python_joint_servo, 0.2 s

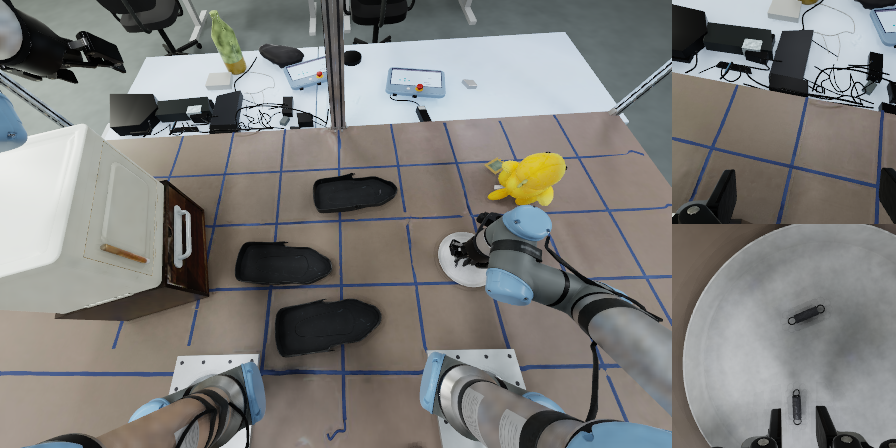R joints 66 -93 141 -140 -89 9, 374 -393 43, 0 -1 -100, -54 -84 0, 24. L joints -70 -88 -83 -57 86 4, 645 439 528, 66 16 -74, 23 -97 0, 88. Camera 181 -22 798, 41 4 -91, -2 -100 -5
right.servo_j([1.155, -1.621, 2.453, -2.442, -1.561, 0.149])
right.gripper.move(0.024)
left.servo_j([-1.229, -1.536, -1.456, -0.988, 1.507, 0.063])
left.gripper.move(0.088)

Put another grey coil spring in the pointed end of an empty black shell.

right.servo_j([1.151, -1.567, 2.473, -2.515, -1.561, 0.137])
